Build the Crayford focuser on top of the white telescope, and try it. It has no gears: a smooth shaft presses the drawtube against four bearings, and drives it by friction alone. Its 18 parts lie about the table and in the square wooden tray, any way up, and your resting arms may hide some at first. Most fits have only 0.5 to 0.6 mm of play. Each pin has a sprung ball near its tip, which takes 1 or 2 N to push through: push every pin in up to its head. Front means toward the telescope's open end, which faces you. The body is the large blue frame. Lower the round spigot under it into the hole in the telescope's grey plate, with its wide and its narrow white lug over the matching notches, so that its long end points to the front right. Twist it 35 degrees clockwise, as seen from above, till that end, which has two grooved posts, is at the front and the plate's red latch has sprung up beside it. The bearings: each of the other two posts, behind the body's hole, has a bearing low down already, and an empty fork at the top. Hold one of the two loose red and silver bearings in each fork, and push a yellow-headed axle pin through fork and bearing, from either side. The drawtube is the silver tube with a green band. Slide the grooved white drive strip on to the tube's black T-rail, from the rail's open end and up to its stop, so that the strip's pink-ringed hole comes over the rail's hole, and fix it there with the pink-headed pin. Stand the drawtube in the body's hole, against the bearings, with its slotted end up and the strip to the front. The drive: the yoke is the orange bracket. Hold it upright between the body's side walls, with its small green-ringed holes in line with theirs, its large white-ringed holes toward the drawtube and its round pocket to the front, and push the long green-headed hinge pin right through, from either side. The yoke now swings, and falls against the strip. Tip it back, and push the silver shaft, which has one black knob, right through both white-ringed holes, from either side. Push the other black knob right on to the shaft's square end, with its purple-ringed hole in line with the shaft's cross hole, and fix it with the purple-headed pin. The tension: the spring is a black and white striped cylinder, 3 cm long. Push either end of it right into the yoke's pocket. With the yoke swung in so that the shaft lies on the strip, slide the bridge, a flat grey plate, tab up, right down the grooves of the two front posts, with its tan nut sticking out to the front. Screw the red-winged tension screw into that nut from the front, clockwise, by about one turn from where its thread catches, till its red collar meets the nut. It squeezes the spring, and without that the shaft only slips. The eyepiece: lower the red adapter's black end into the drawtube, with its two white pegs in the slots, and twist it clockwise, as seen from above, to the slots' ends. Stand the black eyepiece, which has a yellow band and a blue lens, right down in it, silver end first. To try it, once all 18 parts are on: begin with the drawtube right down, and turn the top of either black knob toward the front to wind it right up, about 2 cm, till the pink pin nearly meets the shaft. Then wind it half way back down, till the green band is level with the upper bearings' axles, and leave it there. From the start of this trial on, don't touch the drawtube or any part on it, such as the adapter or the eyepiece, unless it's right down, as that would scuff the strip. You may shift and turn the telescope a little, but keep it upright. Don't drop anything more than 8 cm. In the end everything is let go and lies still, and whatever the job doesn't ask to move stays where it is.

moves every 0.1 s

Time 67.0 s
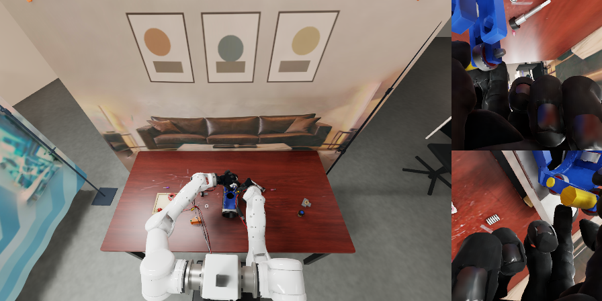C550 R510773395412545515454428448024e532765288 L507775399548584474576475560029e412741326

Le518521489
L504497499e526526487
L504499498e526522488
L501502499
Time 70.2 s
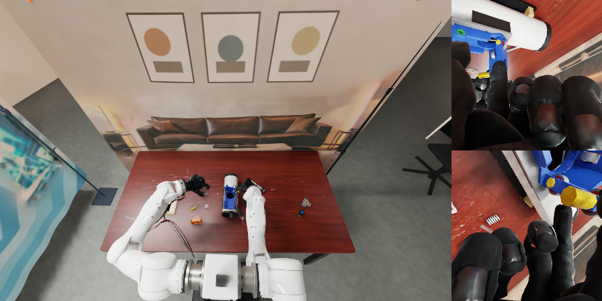C550 R510773395412545515454428449024e532765288 L459762385545587481556490582029e378736296

L463502487497493504500
L462502487497493504500
L462502488498493505500
L466502489498493505500
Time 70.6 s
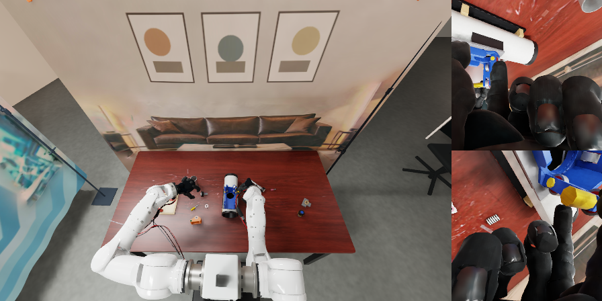C550 R510773395412545515454428449024e532765288 L445762381543589482548495588029e371727287

L471502489498494504500
L476503490498495503500
L480503492498496503500
L487502495499498502500
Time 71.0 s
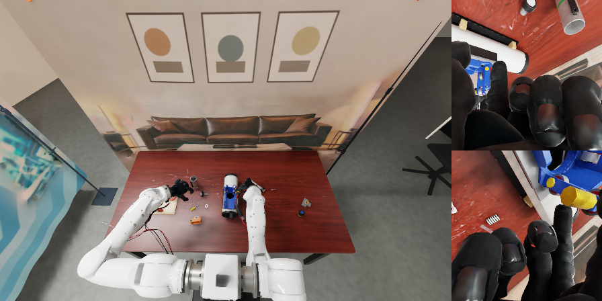C550 R510773395412545515454428449024e532765288 L436763378541590483542498591029e366718282

L490501496499499502500
L491501496499498501500
L491500497
L491501497499498502500
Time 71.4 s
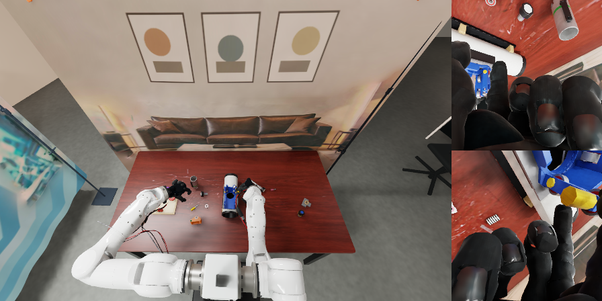C550 R510773395412545515454428449024e532765288 L433763377541590483540499592029e365712280

L491500497
L492500497500498502500
L492500497
L495501497
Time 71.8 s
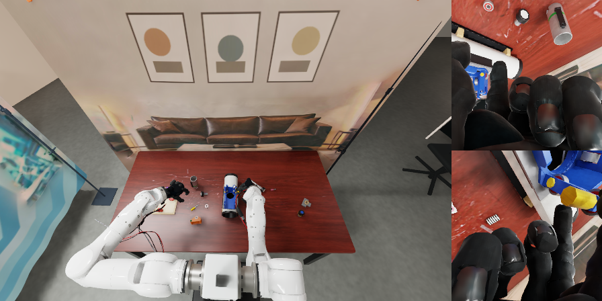C550 R510773395412545515454428449024e532765288 L430763376540590484538500593029e364707280

L498501498
hold
hold
hold
hold
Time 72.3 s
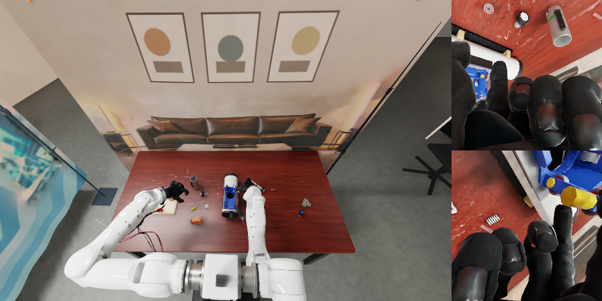C550 R510773395412545515454428449024e532765289 L430763376539591484538500593029e363705280

R506496502500500499512 L500499501500500500540
R512493503500500499512 L500499501500500500540
R520485506501500498507 L500499500500500500525
R522480507 L500500500500500500508
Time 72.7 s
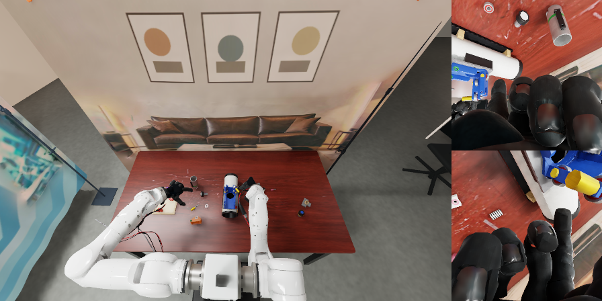C550 R515770395412546514454427449035e534765291 L430763376539591484538500593072e363706280

R507473505503496495500
R490471502505492492500
R473476497506489490500e497496511
R467484495506488488500e495496507
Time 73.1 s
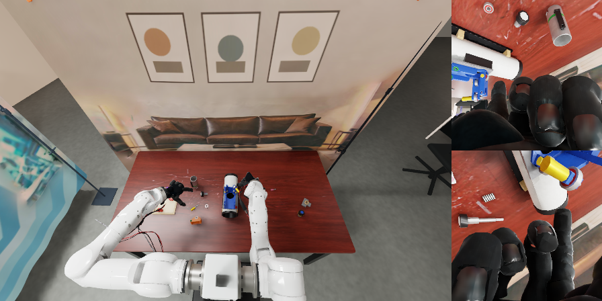C550 R510761396417555508452436440035e536763296 L430763376539591484538500593073e363706280

R475491496504491492500
R475494496504491492500
R470495495505489489500
R476496496504491492500
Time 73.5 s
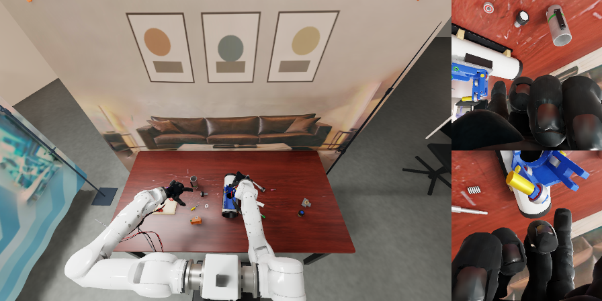C550 R499759394424565500454445430035e535762298 L430763376539591484538500593073e363706280

R475498496504491492500
R471501495505489489500
R476501495504492492500
R476503496504492491500
